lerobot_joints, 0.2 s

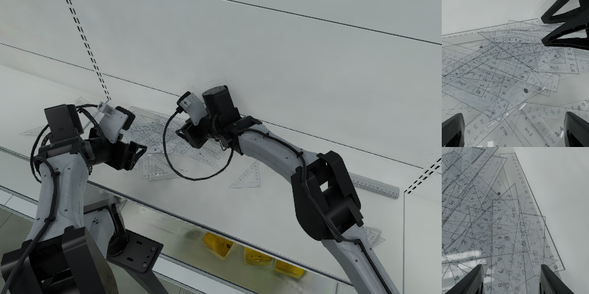R joints 55 156 132 -12 -19 -12, 348 295 45, 16 82 -56, 98 -21 -3, 43. L joints 43 41 23 -35 36 38, 213 373 106, 75 -11 -65, -14 -99 1, 75. Camera -122 -1 725, 54 21 -82, 37 -93 0
{"right_j1.pos": 55.4, "right_j2.pos": 156.3, "right_j3.pos": 131.8, "right_j4.pos": -11.8, "right_j5.pos": -19.4, "right_j6.pos": -11.7, "right_grip.pos": 44, "left_j1.pos": 42.9, "left_j2.pos": 41.5, "left_j3.pos": 22.6, "left_j4.pos": -34.6, "left_j5.pos": 36.3, "left_j6.pos": 38.4, "left_grip.pos": 76}

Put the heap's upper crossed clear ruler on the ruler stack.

{"right_j1.pos": 55.4, "right_j2.pos": 156.4, "right_j3.pos": 130.3, "right_j4.pos": -11.3, "right_j5.pos": -19.2, "right_j6.pos": -11.7, "right_grip.pos": 43, "left_j1.pos": 42.9, "left_j2.pos": 41.5, "left_j3.pos": 22.6, "left_j4.pos": -34.6, "left_j5.pos": 36.3, "left_j6.pos": 38.4, "left_grip.pos": 77}
